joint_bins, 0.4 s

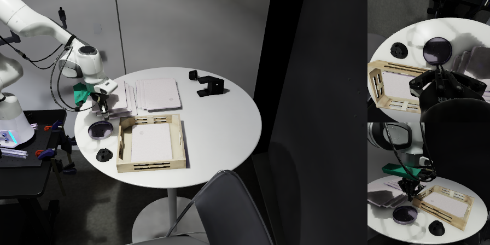R joints -33 -5 23 -141 7 139 -31, 478 -74 79, 5 2 -100, -29 96 1, 7. Camera 828 -1202 1006, 0 76 -65, 100 0 0

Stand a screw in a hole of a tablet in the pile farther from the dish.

128 133 127 128 124 131 133 20
